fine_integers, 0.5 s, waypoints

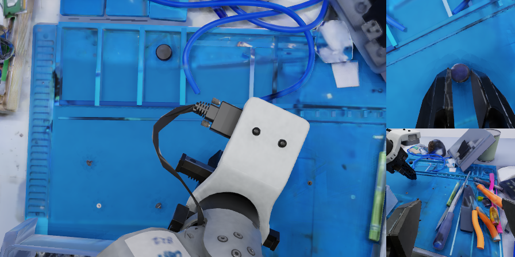R 168 -209 134, 92 27 -28, 26 -96 -4, 80. L 326 -27 26, 37 -12 -92, -40 -92 -4, 18. Camera 352 4 497, 1 2 -100, 3 -100 -2
16771,-20915,13393,-23537,-2785,-17506,7980,32648,-2672,2582,29704,-6241,6086,1761

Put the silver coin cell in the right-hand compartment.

16768,-20914,13394,-23540,-2792,-17504,7980,37755,2130,3846,29728,-2762,8310,0
